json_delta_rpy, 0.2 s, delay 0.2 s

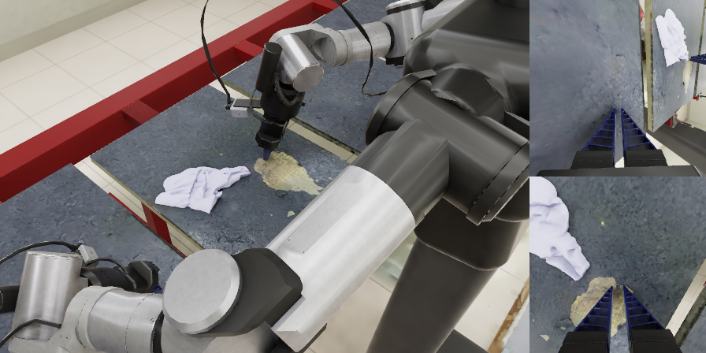R 412 15 12, 24 10 -96, 40 -92 0, 21. L 324 430 19, 21 -55 -81, -8 -84 54, 12. Camera -90 595 745, 45 -52 -73, -75 -66 0

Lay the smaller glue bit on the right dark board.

{"right": {"position": {"x": 0.6, "y": 0.0, "z": 1.0}, "rotation": {"roll": 0.1, "pitch": -0.2, "yaw": 0.1}, "grip": 0.00}}
